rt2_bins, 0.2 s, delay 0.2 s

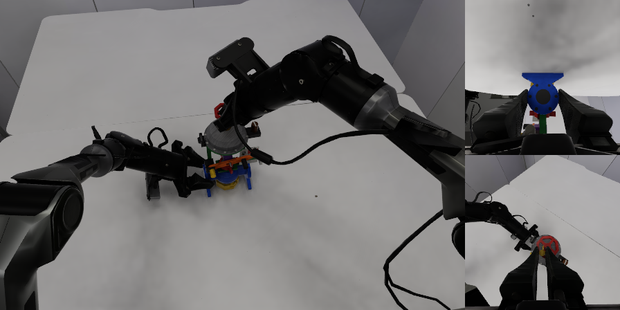R 430 7 267, 47 44 -76, 67 -74 -1, 10. L 448 62 43, 9 -77 -63, 99 12 0, 52. Camera 14 44 688, 60 -6 -80, -10 -99 0

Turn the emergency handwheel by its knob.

0 129 131 128 128 128 128 236 128 128 128 128 128 128 227
